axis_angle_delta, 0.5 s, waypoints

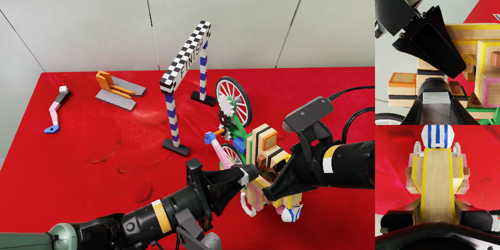R 194 -157 230, 31 30 -90, -53 84 10, 31. L 170 -73 250, 48 -88 -8, -37 -12 -92, 19. Camera 13 -3 693, 52 3 -85, -1 -100 -4

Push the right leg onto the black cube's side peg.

right position: 0.1 -0.2 -0.1; rotation: -0.15 0.49 -0.86 0.7; gripper: 0.0
left position: -0.4 0.6 0.1; rotation: -0.25 0.16 -0.95 2.1; gripper: 0.0
